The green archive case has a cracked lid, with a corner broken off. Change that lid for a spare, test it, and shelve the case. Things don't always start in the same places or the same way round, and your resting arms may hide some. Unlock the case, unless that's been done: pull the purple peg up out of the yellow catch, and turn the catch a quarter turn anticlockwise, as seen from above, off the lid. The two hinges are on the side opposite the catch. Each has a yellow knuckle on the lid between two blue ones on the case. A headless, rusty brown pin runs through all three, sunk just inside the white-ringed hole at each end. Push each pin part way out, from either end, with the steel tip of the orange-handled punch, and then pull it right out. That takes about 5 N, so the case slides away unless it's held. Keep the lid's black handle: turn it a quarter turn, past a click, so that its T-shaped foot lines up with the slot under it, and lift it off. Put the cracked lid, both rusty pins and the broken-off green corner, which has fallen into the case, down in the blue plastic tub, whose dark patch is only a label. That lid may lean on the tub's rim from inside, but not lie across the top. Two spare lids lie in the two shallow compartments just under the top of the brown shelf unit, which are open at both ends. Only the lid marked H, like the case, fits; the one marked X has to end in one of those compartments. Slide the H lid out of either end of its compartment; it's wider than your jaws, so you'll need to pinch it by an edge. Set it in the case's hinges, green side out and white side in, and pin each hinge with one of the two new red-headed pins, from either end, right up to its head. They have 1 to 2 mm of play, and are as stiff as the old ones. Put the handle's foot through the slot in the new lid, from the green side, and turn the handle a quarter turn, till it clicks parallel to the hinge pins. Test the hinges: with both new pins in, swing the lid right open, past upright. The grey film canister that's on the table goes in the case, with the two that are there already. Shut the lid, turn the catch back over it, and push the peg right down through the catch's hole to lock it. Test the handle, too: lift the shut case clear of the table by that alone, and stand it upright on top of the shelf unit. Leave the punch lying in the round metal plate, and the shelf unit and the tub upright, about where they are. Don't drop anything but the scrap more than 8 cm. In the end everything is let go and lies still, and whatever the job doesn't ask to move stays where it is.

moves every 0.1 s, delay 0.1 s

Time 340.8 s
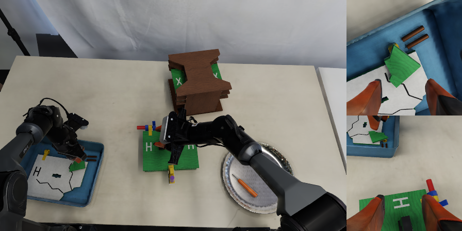C563 R492673321425564517515490598040 L420704315503599485583489446043

R522519506493485497500
R516514503495489499500
R512511501496491500500
R508510500497493501500
R507510500497493501500
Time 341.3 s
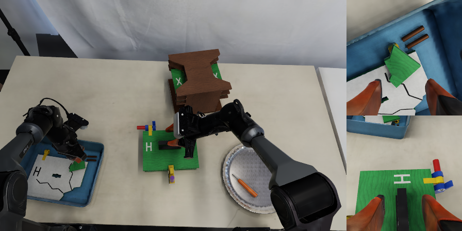C563 R500681324426567503501497600040 L420704315503599485583489446043

R505508500497494501500
R503505499498495501500
R501504498499496501500
R499504498499497501500
R498505498499498502500
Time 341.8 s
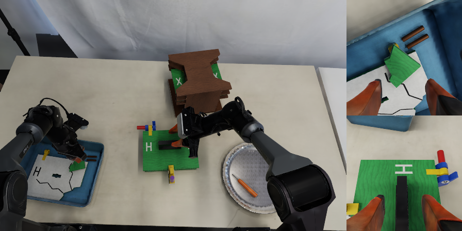C563 R503685324427568498496499600040 L420704315503599485583489446043

R498507498
R498505498
R498502498
R498500499
R498499499
